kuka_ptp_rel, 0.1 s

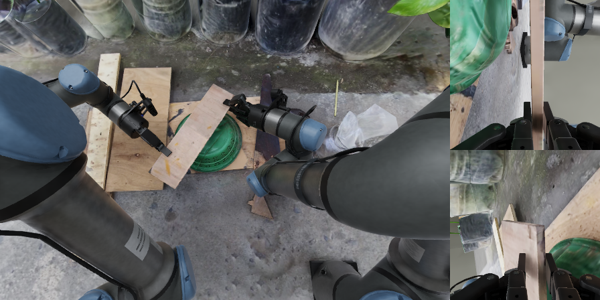R joints -55 -129 -125 48 105 82, 568 25 109, 56 72 -42, -26 -33 -91, 21. L joints -64 -127 -96 -128 65 85, 394 219 113, -62 -77 -14, -8 -11 99, 12. Camera 211 31 704, 31 1 -95, 0 -100 -1

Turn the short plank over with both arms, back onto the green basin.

R: PTP_REL {A1 0.04, A2 0.11, A3 0.07, A4 3.36, A5 -0.08, A6 -0.25}
R: GRIP(0.0)
L: PTP_REL {A1 0.03, A2 0.08, A3 0.71, A4 -2.55, A5 0.01, A6 2.09}
L: GRIP(0.4)
